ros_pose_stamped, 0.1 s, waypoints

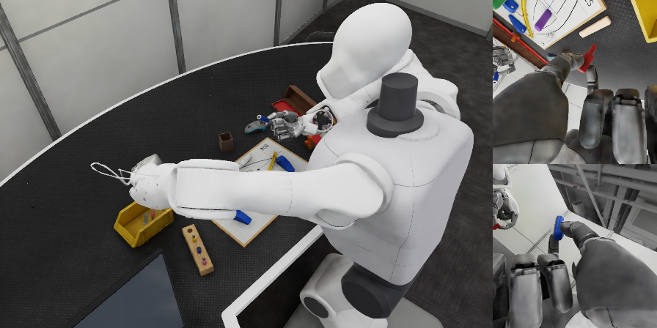R 441 -59 256, 6 79 61, -49 -51 71, 12, tips -48 -86 192, -46 -105 192, -28 -79 95, -8 -80 88, 11 -87 81. L 532 290 183, 0 -47 -88, 100 5 -3, 9, tips -44 90 186, -45 110 188, -26 85 90, -5 87 85, 13 92 75. Camera -201 729 1111, 47 -50 -73, -73 -68 0
right_pose: {position: {x: 0.4411, y: -0.0586, z: 0.2561}, orientation: {x: -0.085, y: 0.434, z: 0.864, w: 0.241}}
right_gripper: {position: 0.0119}
right_thumb: {thumb_x: -0.0479, thumb_y: -0.0861, thumb_z: 0.1925}
right_index: {index_x: -0.0459, index_y: -0.1050, index_z: 0.1925}
right_middle: {middle_x: -0.0281, middle_y: -0.0788, middle_z: 0.0946}
right_ring: {ring_x: -0.0075, ring_y: -0.0803, ring_z: 0.0883}
right_little: {little_x: 0.0113, little_y: -0.0865, little_z: 0.0808}
left_pose: {position: {x: 0.5317, y: 0.2897, z: 0.1830}, orientation: {x: 0.667, y: 0.705, z: -0.177, w: 0.165}}
left_gripper: {position: 0.0095}
left_thumb: {thumb_x: -0.0441, thumb_y: 0.0899, thumb_z: 0.1858}
left_index: {index_x: -0.0452, index_y: 0.1103, index_z: 0.1885}
left_middle: {middle_x: -0.0265, middle_y: 0.0847, middle_z: 0.0904}
left_ring: {ring_x: -0.0050, ring_y: 0.0872, ring_z: 0.0847}
left_little: {little_x: 0.0126, little_y: 0.0924, little_z: 0.0751}

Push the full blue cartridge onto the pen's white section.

right_pose: {position: {x: 0.4402, y: -0.0591, z: 0.2563}, orientation: {x: -0.086, y: 0.435, z: 0.864, w: 0.240}}
right_gripper: {position: 0.0000}
right_index: {index_x: -0.0458, index_y: -0.1049, index_z: 0.1924}
left_pose: {position: {x: 0.5634, y: 0.3877, z: 0.1330}, orientation: {x: 0.725, y: 0.684, z: -0.031, w: 0.071}}
left_gripper: {position: 0.0000}
left_thumb: {thumb_x: -0.0443, thumb_y: 0.0895, thumb_z: 0.1861}
left_index: {index_x: -0.0451, index_y: 0.1100, index_z: 0.1884}
